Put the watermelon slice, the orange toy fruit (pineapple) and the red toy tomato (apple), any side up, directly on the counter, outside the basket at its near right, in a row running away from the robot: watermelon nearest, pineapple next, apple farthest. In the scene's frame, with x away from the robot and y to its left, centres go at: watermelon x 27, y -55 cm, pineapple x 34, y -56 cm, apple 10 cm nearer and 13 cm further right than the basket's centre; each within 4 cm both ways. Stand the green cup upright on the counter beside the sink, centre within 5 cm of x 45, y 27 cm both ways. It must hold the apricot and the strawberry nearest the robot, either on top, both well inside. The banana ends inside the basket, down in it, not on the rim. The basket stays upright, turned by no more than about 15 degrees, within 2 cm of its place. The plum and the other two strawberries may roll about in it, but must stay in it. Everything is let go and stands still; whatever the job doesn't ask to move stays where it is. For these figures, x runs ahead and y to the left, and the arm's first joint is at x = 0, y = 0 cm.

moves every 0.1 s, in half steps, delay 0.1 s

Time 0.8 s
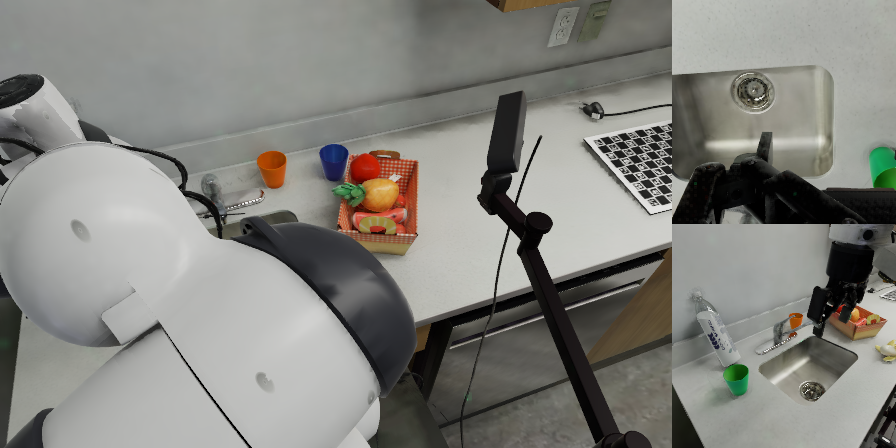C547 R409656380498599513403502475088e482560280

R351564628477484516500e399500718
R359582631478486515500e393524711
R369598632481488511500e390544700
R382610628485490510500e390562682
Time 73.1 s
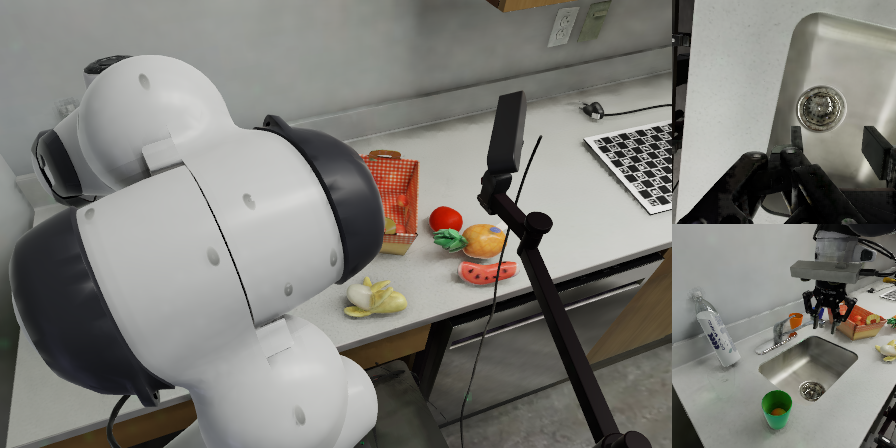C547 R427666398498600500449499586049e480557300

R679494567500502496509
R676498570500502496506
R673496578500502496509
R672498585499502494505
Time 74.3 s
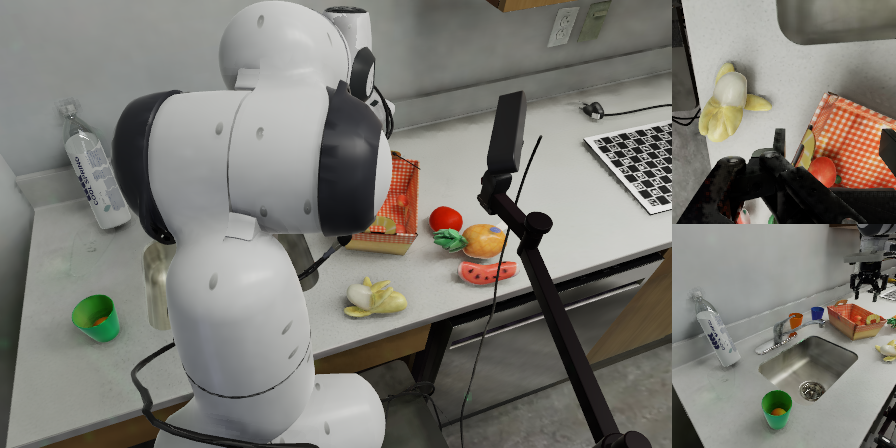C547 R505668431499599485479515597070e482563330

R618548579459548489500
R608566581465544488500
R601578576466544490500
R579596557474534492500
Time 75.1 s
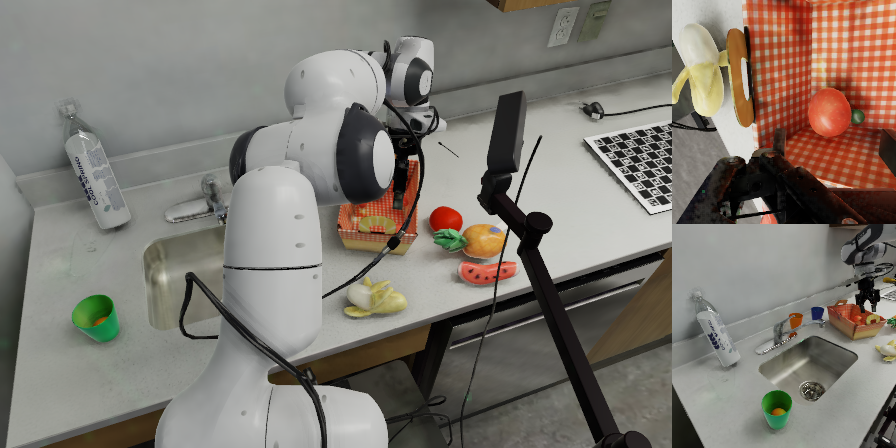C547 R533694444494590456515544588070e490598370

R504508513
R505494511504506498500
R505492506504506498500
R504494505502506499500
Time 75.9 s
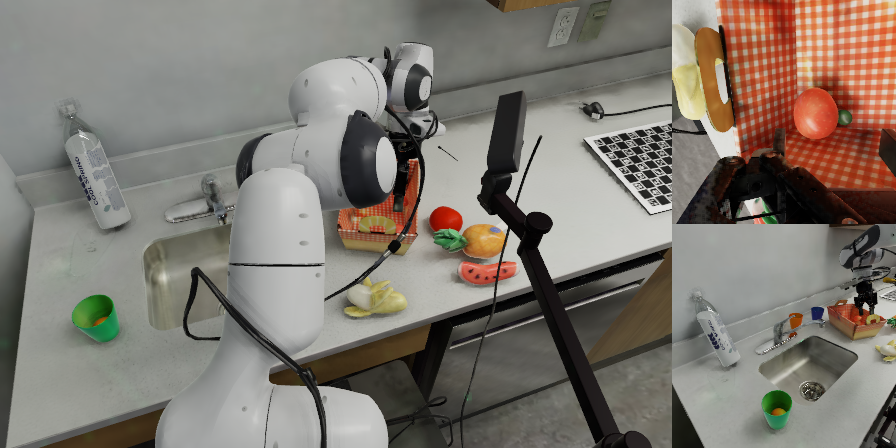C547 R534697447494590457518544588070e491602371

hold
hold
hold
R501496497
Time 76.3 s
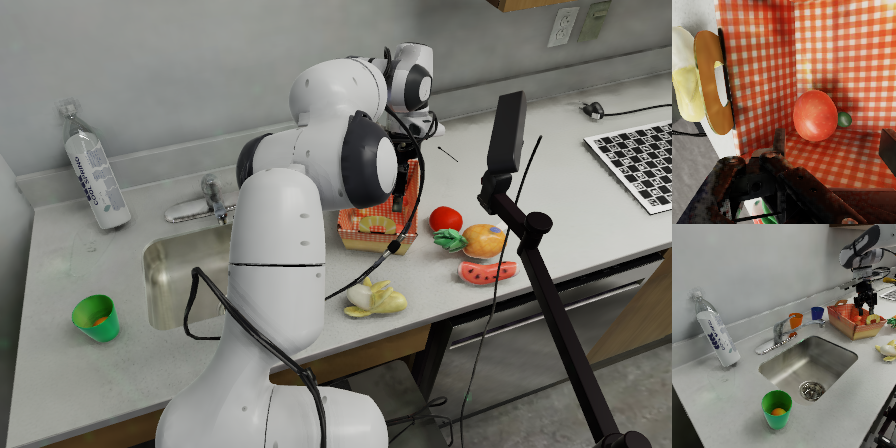C547 R534697447493590457518544588070e491602371

R501498497
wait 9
R500518487499498498488
R498536479499498498488
R497556470499498498491
R495570467
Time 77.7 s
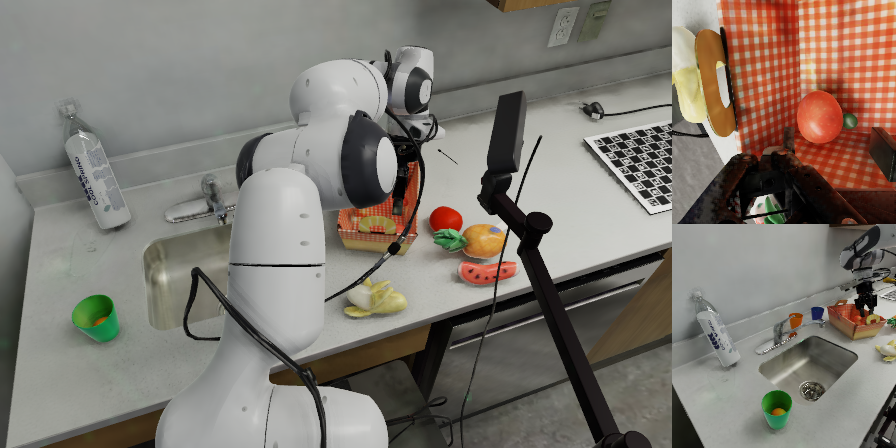C547 R534699445493589456518545588058e491602371

R494564470
R494554474
R495542480
R497534484506496499500
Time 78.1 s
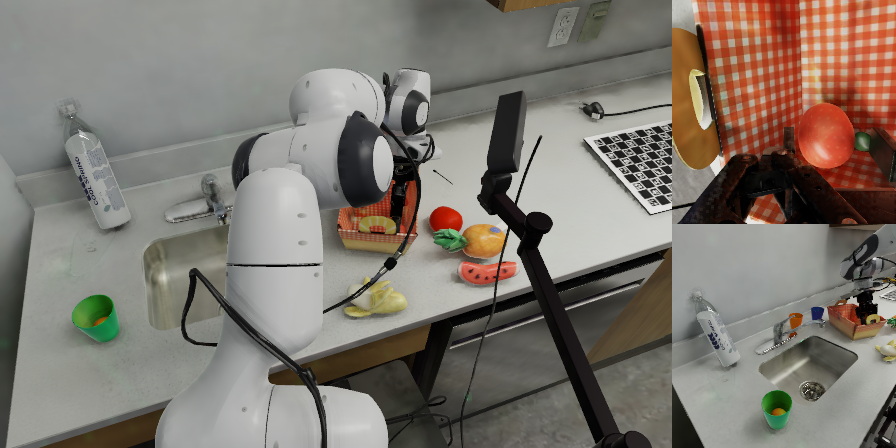C547 R533709440493589454518546587058e490602372

R499520489506498499500
R500510496504498500500
hold
R500500504506496499500
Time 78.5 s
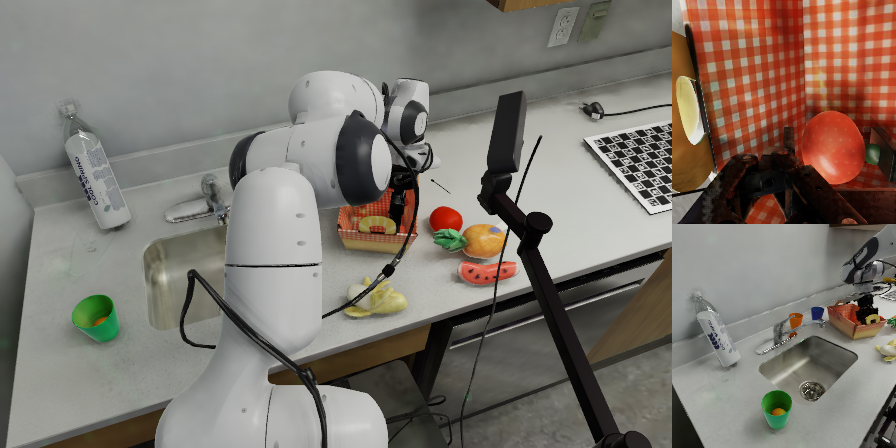C547 R533712438493589455519546587058e489601371

R500502504506496499500
R502502504504496500500
hold
hold
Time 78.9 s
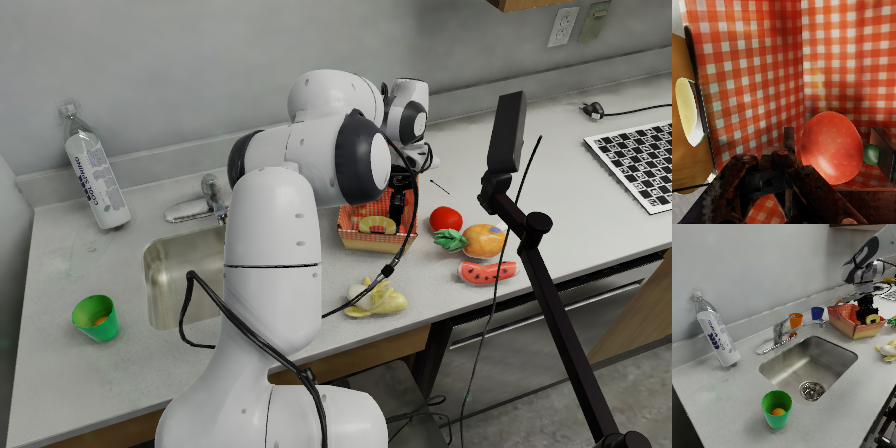C547 R532712438493589456518545588058e489600371

hold
hold
hold
hold
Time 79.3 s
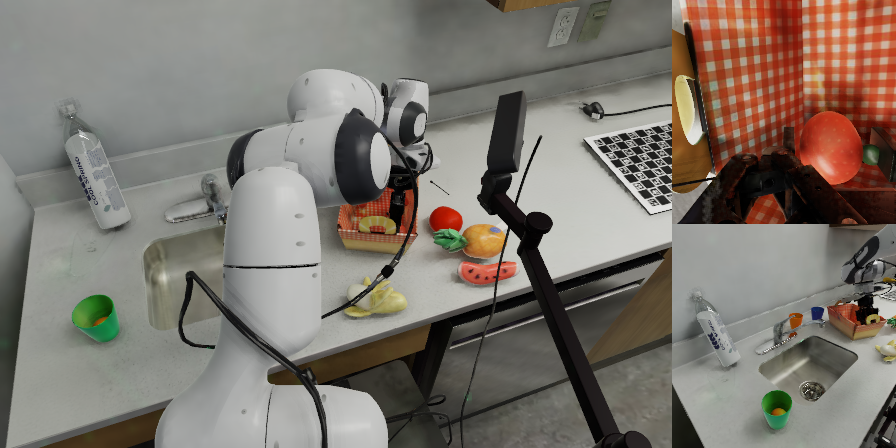C547 R532712438494590456517544588058e489600371

R500500500499500498460
R500500500499500498460
R501500502499500498460
R503500501500500500460
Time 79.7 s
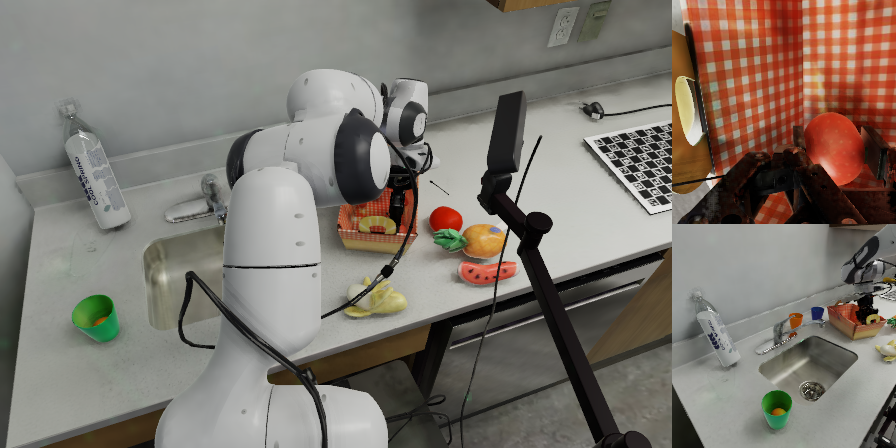C547 R532712438494590456517544588043e488600371

R503484507500502500460
R505468515500502500461
R504432531500500500461
R502402541
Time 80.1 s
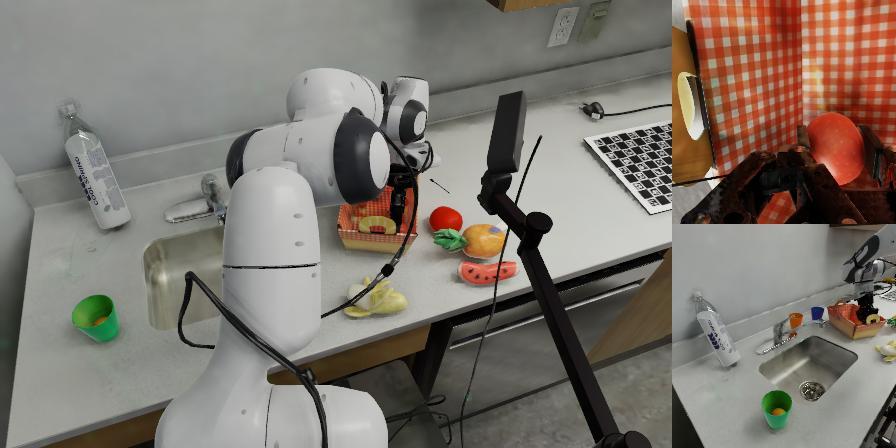C547 R533710439494590457517543589040e488599370

R493362537507488501490
R485334525515476504490
R453330494523464507490
R419336466528456507490
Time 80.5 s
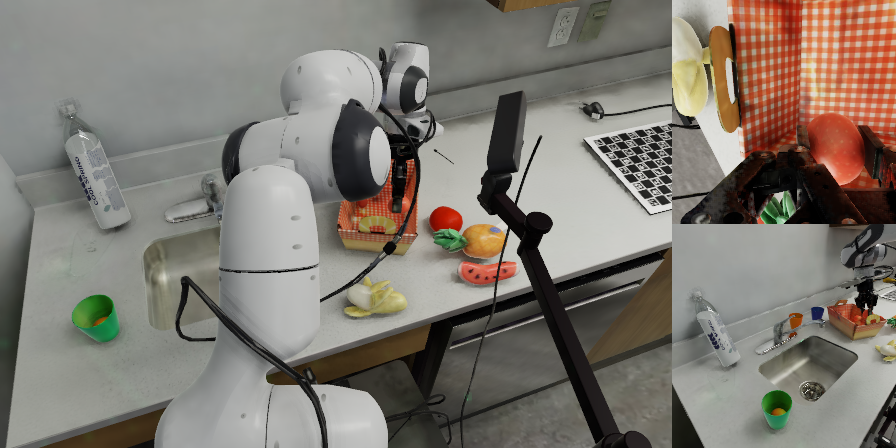C547 R533692446497593463511538592040e487593366

R377378433529454508490
R346416410529454508490
R329450394529456508490
R323466388529456508490
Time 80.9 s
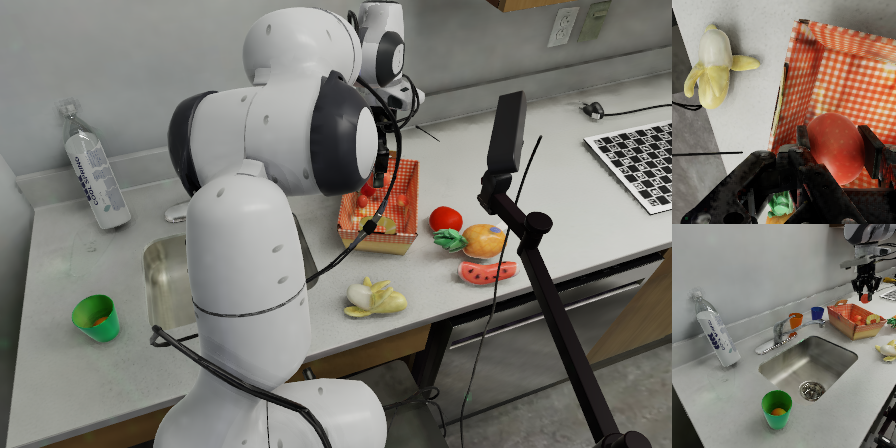C547 R517672442502597476489524596040e481573348

R325472387531456509490
R331470389531456509490
R336470390530462508490
R340470393527468505490
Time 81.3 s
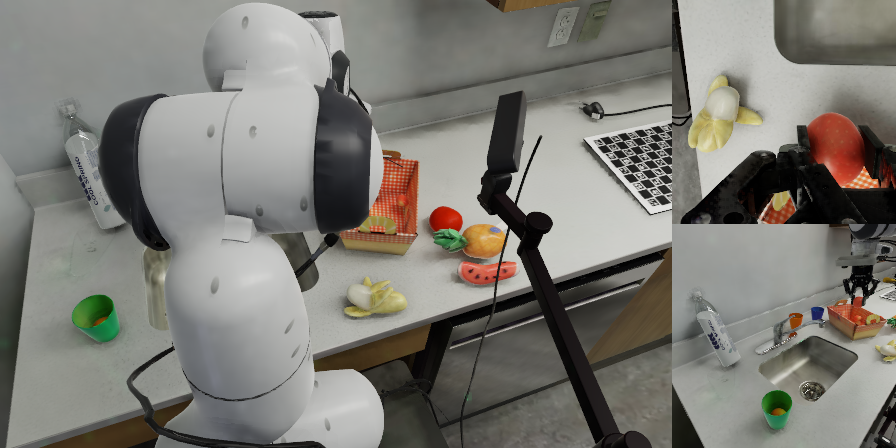C547 R489669428501599490465510593040e480561323

R342476399520478504490
R343480405512488501490
R346486412508494498490
R347490418505498497490
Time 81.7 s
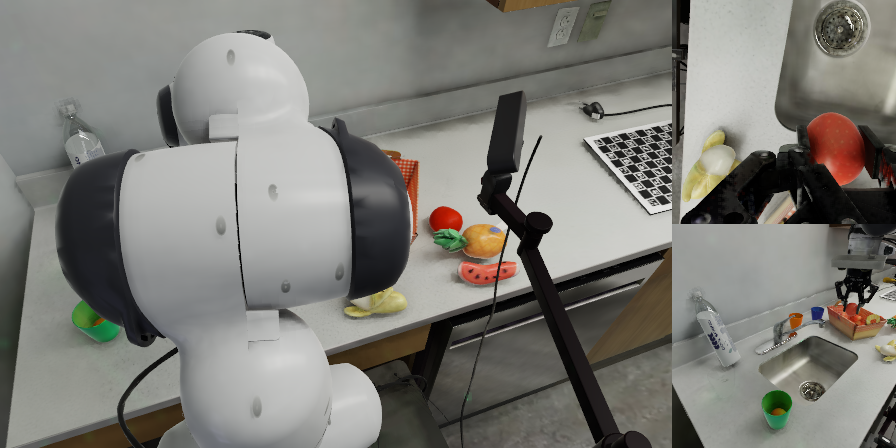C547 R463666412499600498451502587040e483557304

R347494423505500497490
R347494427504500500490
R343500432503500501490
R337504434504502503490
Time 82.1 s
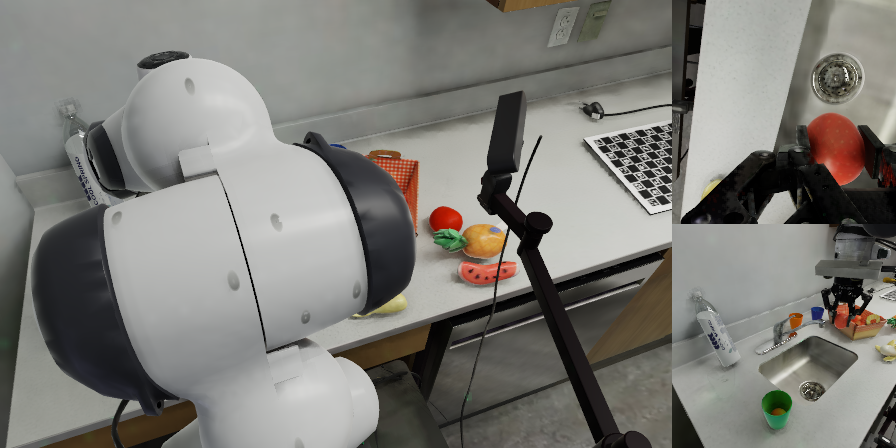C547 R439667398501600499446501584040e483557297

R332516441502502504490
R326524448501502502490
R323540459499502503490
R319550470496502502490
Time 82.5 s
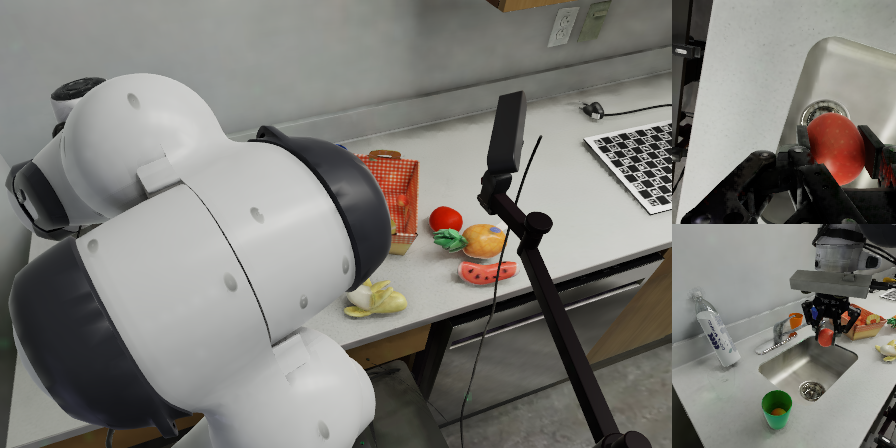C547 R415670386501600502442499582040e479557297

R317558480495502503490
R316564487495502503490
R345578497495502503490
R376588505495504503490
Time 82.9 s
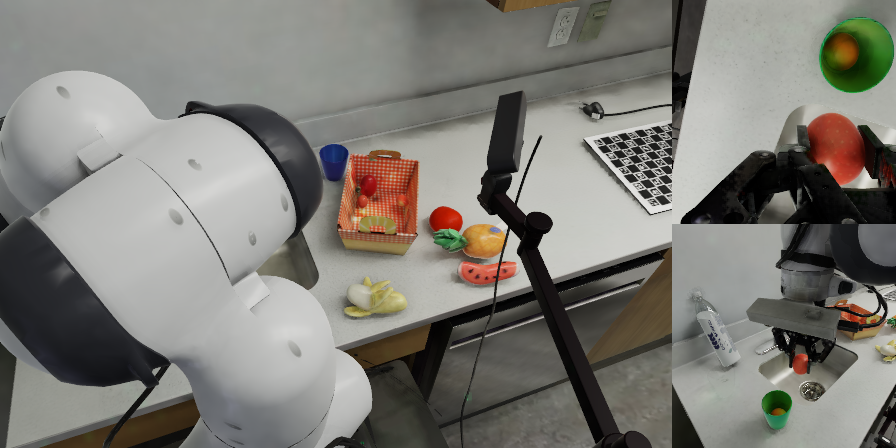C547 R391678379500600502439498579040e470558306

R418580515496506500490
R449566523497508499490
R465538524499508498490
R471516523500508500490
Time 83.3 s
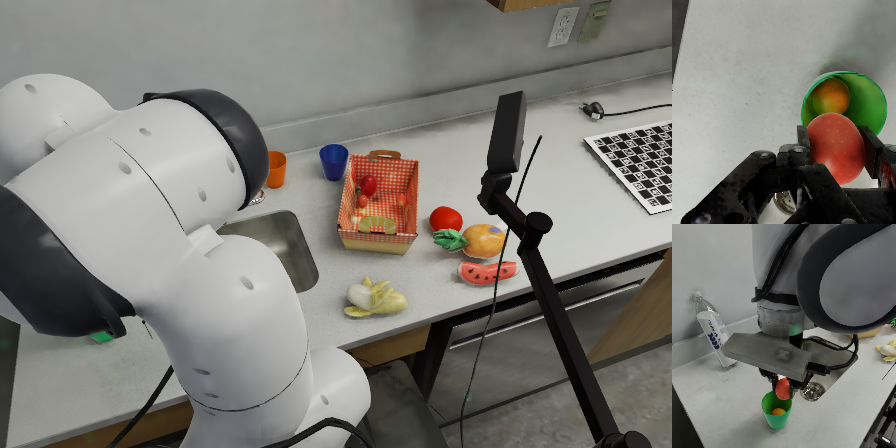C547 R382690377500600500438500578040e461561315

R475502521500508500490
R476496520501508502490
R478496519500508500490
R479496517500508500490
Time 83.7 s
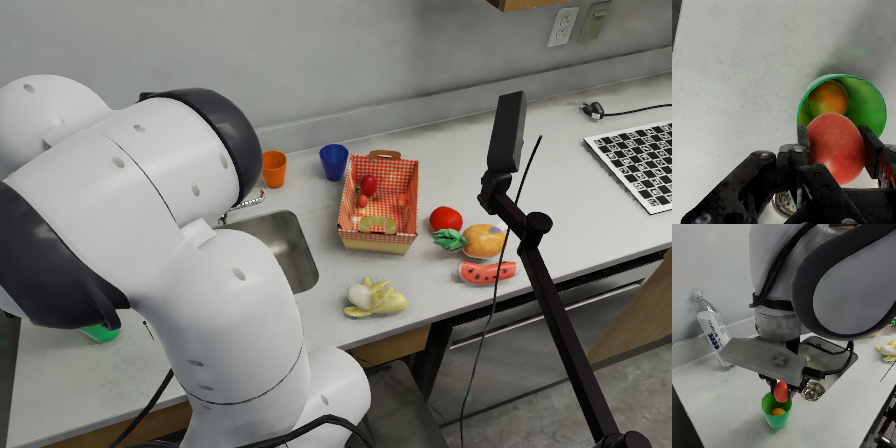C547 R381691378500600500438500579040e459561317

R483500515500506500490
R489502510
R495504504
hold
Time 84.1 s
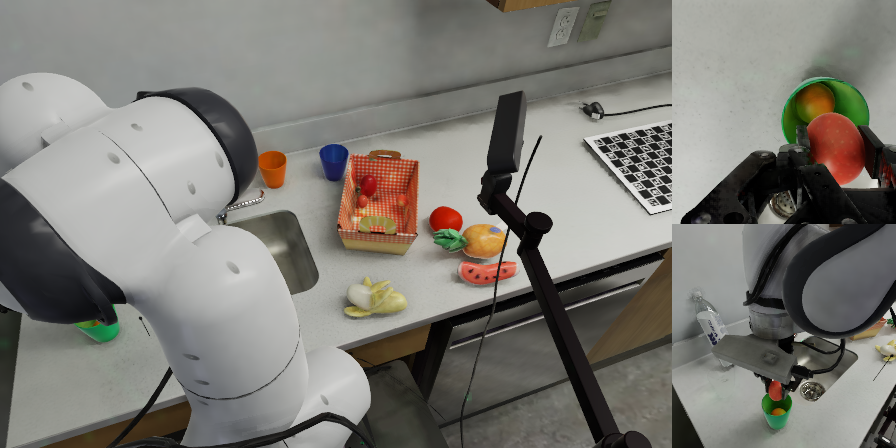C547 R378691380499600500440499580040e458562318

hold
R505496497
R506496499
R506496499
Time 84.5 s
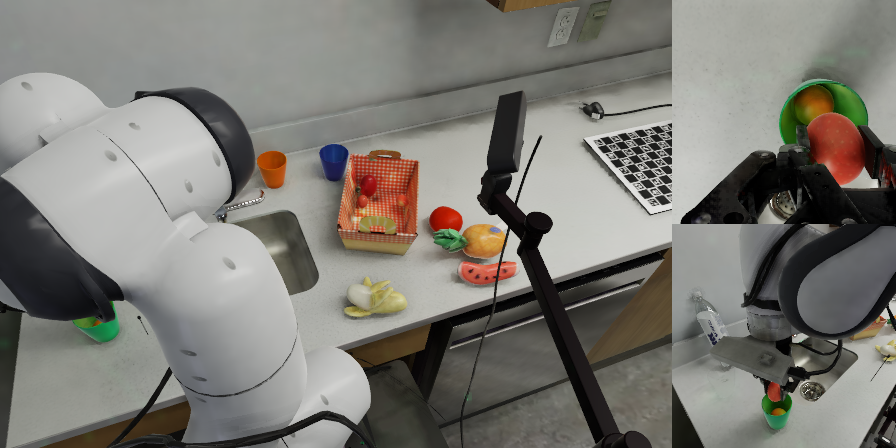C547 R378692380500600500441500581040e457562319

R504496500
R504496498
R504496498
R504496498
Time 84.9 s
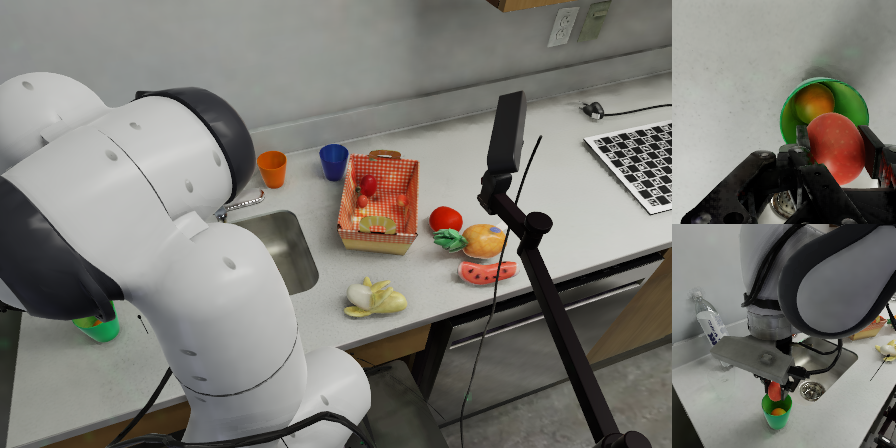C547 R378691380500600500441500581040e457562319

R504496498
R504496498
R504498498
hold
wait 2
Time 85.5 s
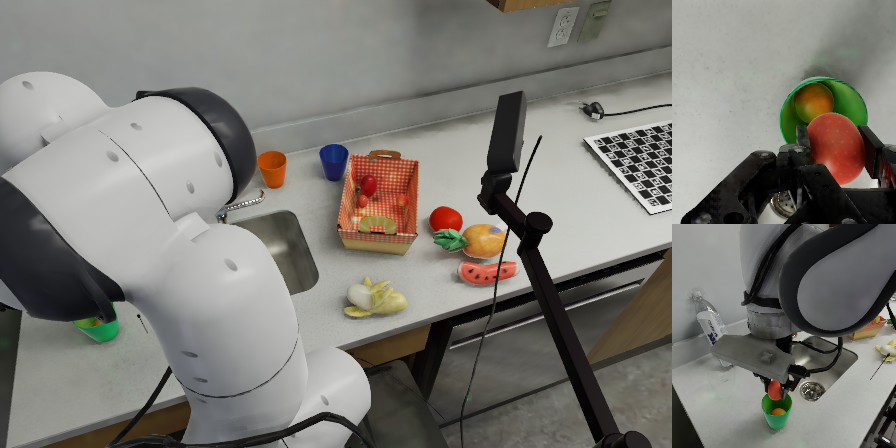C547 R378691380500600500441500581040e458562319

hold
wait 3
R499512498
R499526498
R497536499
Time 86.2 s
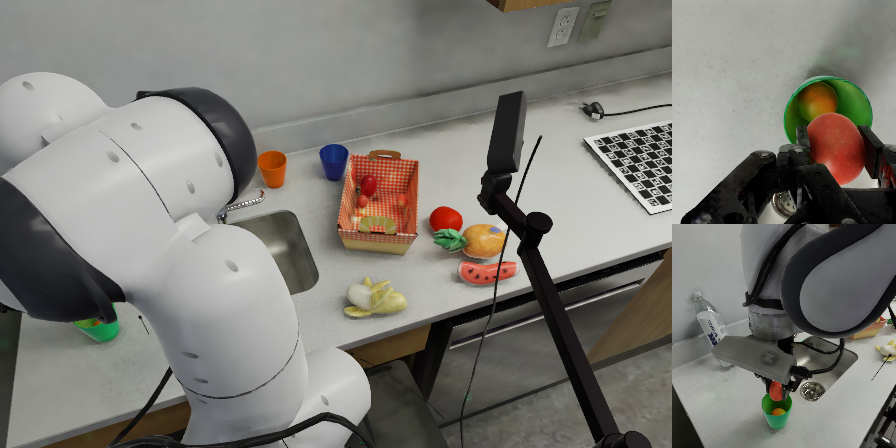C547 R379691380500600500441501581040e458562319

R494544501
R490546503
R487546506
R486536507
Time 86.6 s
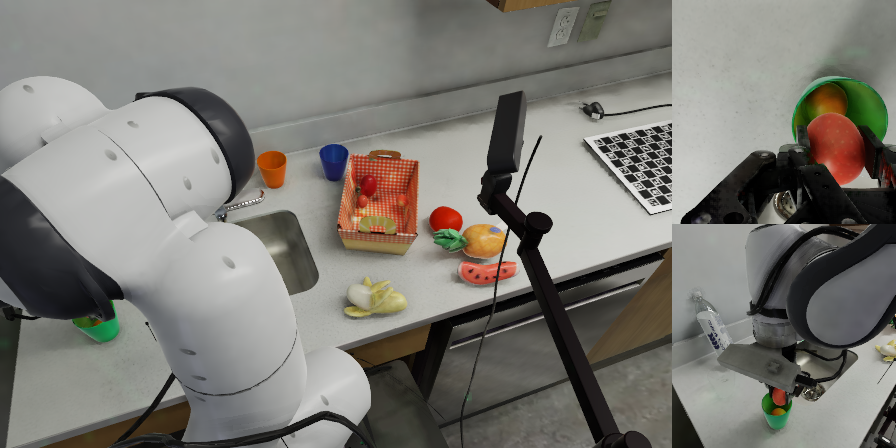C547 R380695379501600499440501580040e457563320

R486526507
R486518509
R486512509
R486512509501502502515
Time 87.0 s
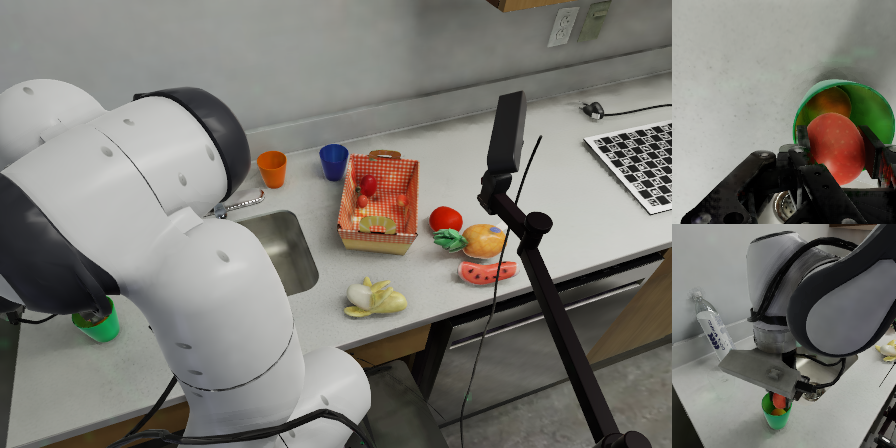C547 R380698378501600499440501580040e456563321

R486512509501502502515
R488512508501502502515
R490508507501502502508
R492504506
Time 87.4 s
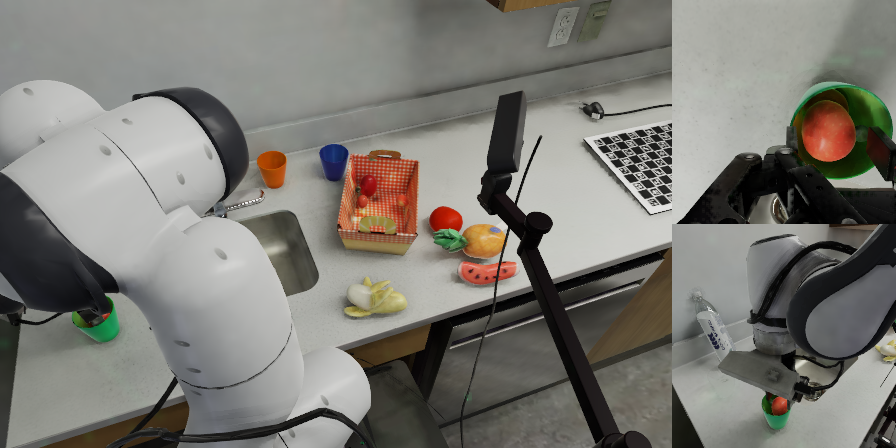C547 R379699379500600500440500580055e455564322

R494500505
R497498504
hold
hold
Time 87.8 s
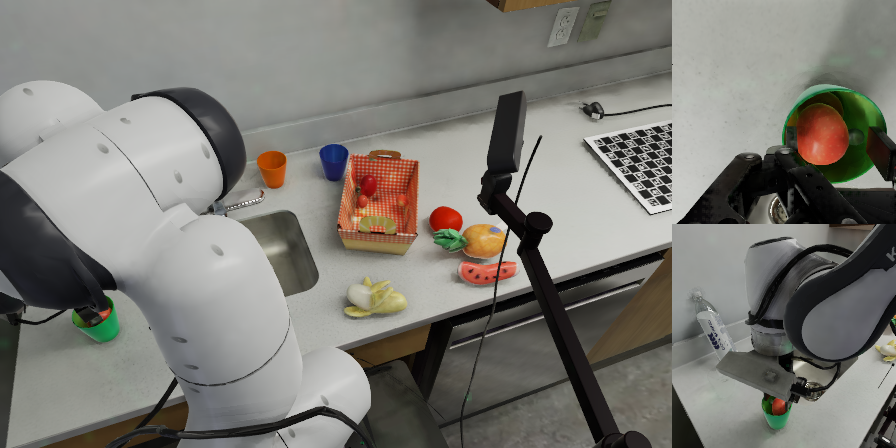C547 R378699380499600500440500580055e455564322

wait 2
R501476497
R501454497
R528410498501504497500
R556372495500508496500
R613384494500518491511
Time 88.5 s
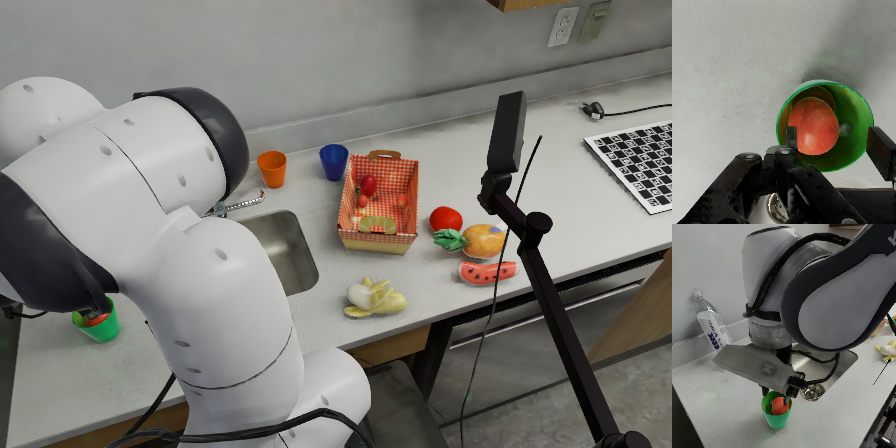C547 R379694381500600501441499581055e457563320

R658410490499528489511
R693448485498532487516
R710476480498534487508
R713488481500534487515
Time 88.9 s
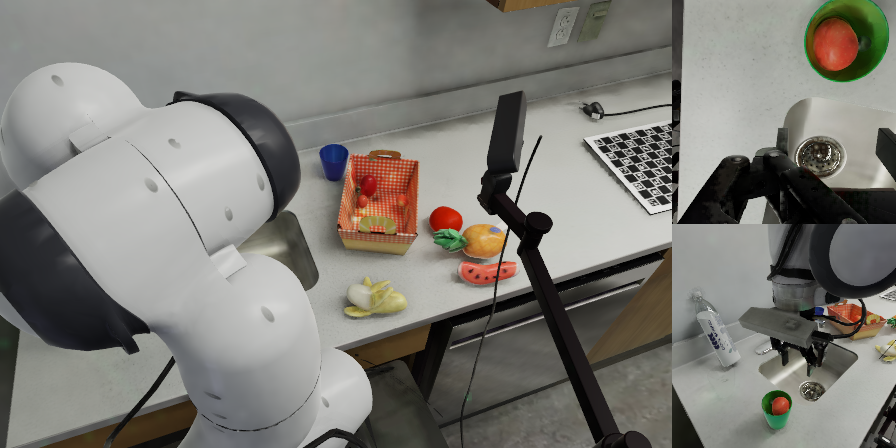C547 R398681384506600501452502588070e468558310

R712490484502536486508
R709492486502536486513
R704494490503534488507
R700498496503534488505
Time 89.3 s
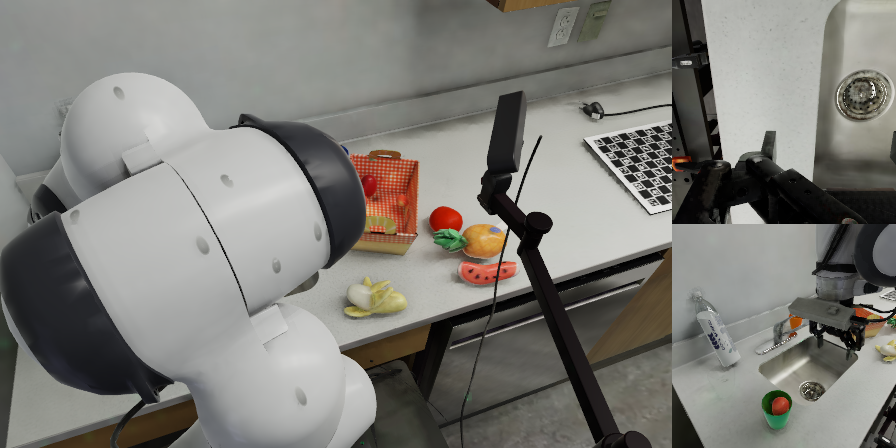C547 R429681386514599499469505595086e477557300

R698502500503534488500
R694508506502534486500
R692512512502534486500
R688516516502534486500
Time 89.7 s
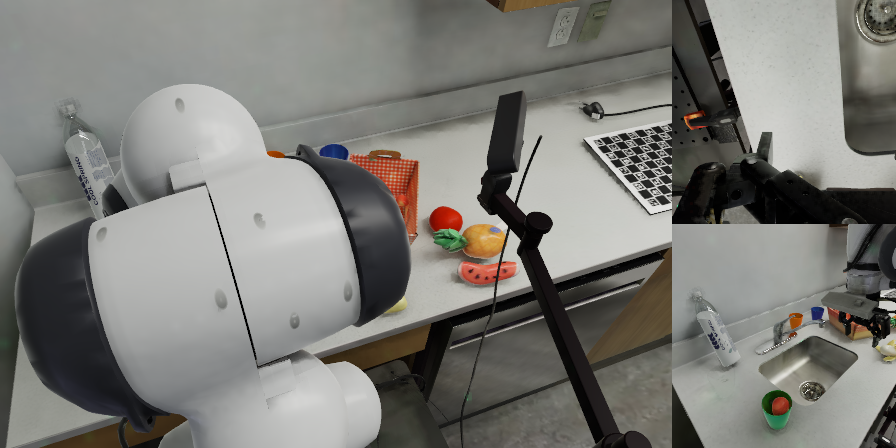C547 R459682390521598498487505599088e482557295

R684520522502534486500
R678526527503534488500
R671532533501534488500
R644548531500526491500
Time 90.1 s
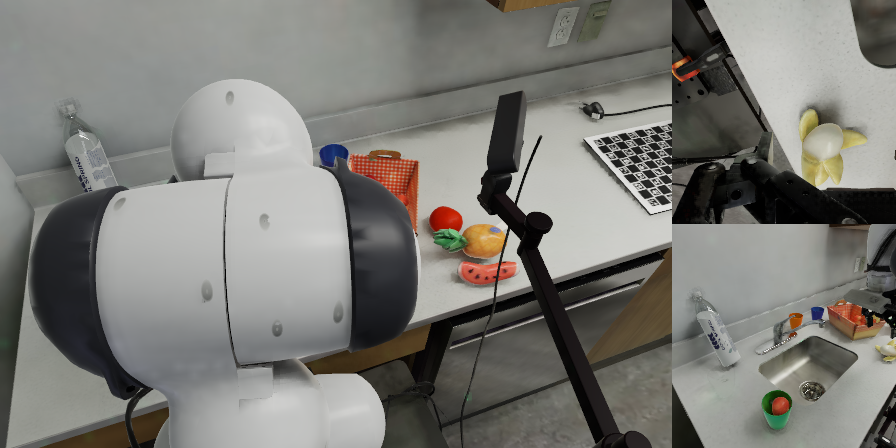C547 R489684393528596495506504600088e483557297

R618562528501520493500
R575566517500512496500
R545564510498506496500
R519542507
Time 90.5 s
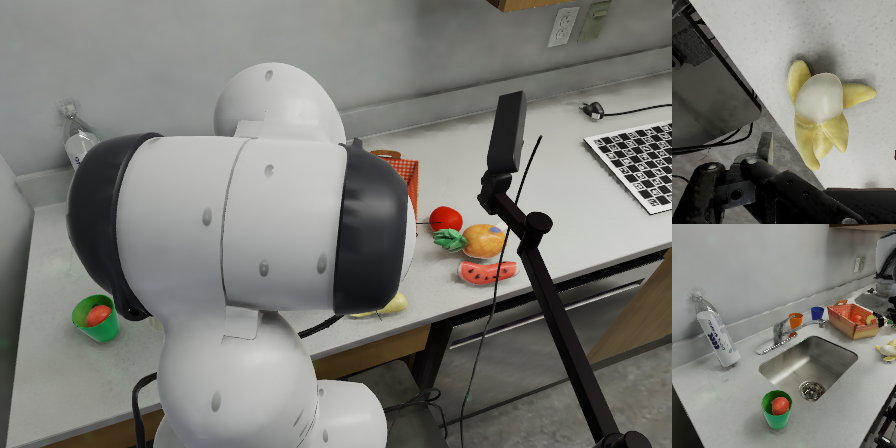C547 R507691396531595492517503599088e483557306

R505522506
R503508505
R502502504
hold
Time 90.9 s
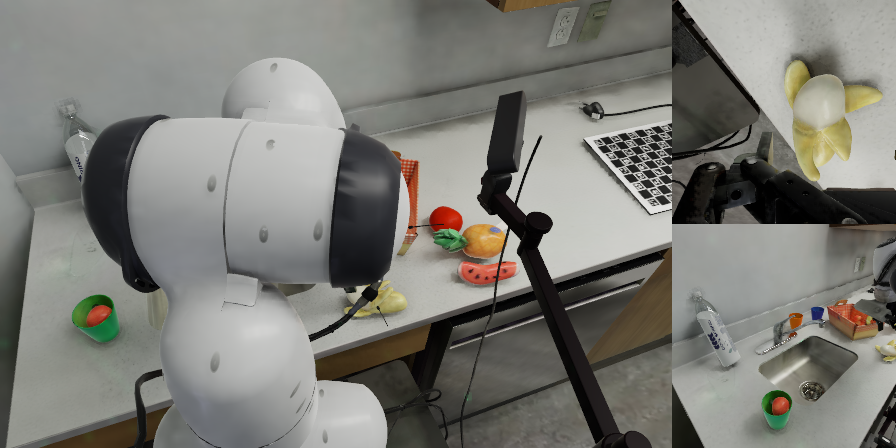C547 R508695397532594491518504598088e483558312

hold
hold
hold
hold
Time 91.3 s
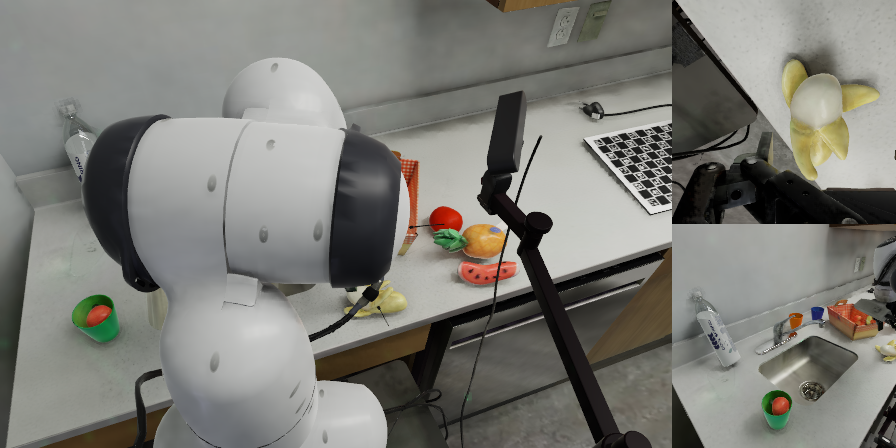C547 R508695397532594491518503598088e483558312

hold
hold
R510520497501504502488
R524536495503508501488
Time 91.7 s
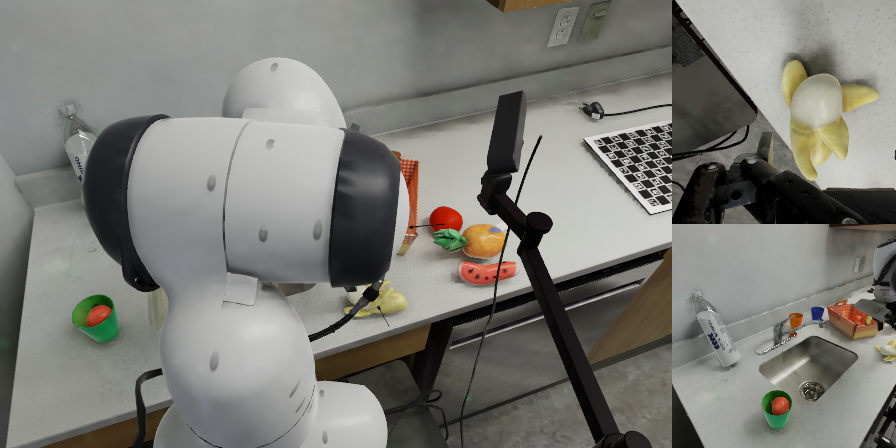C547 R508695397532594491518503598087e483558312

R531558491503508501491
R533574491
R527572491
R521564492
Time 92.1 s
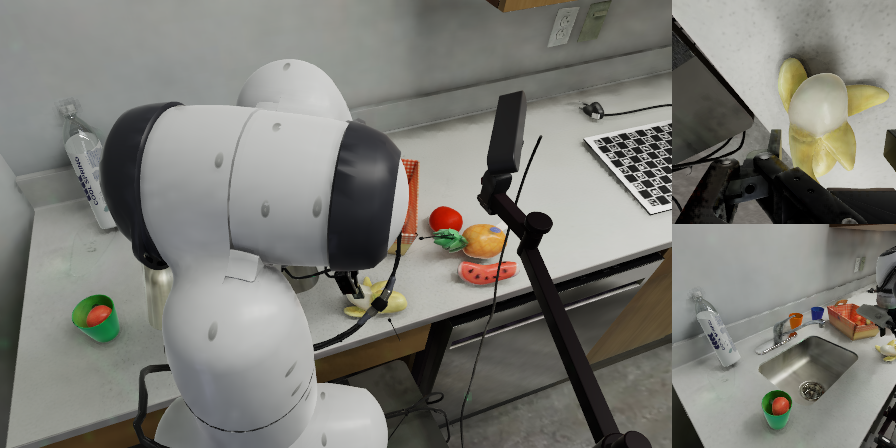C547 R512703396531595492520502598076e483559317

R518550496
R516540497
R513524500
R510512502
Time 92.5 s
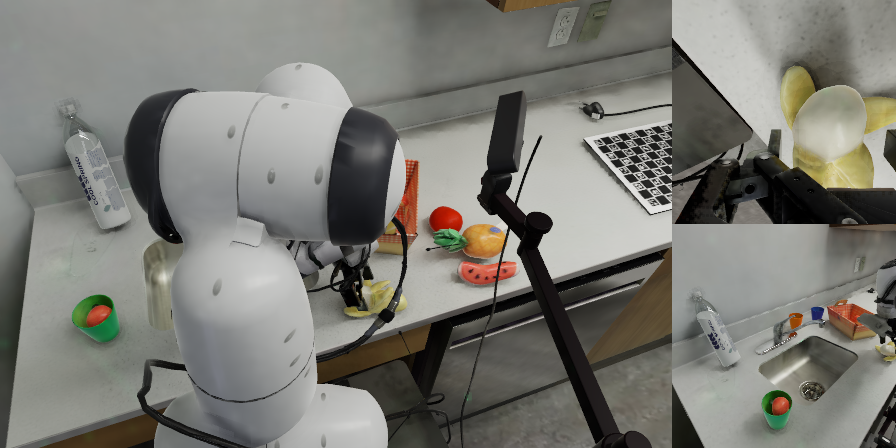C547 R514711395530595491520502598076e484561325

R508502503
R507498505
R507496505
R507496505
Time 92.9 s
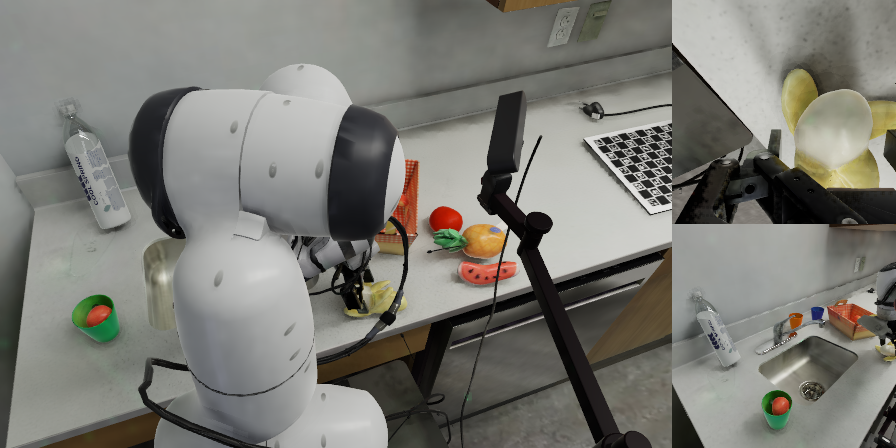C547 R514712395530595491520502598076e484561326

R507496505
R504498505
hold
hold
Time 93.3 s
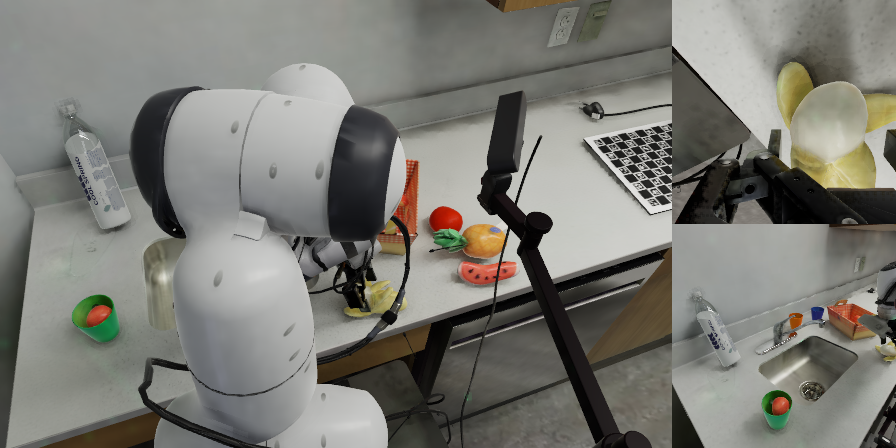C547 R516712395531595492521502598076e484561326

hold
hold
hold
hold
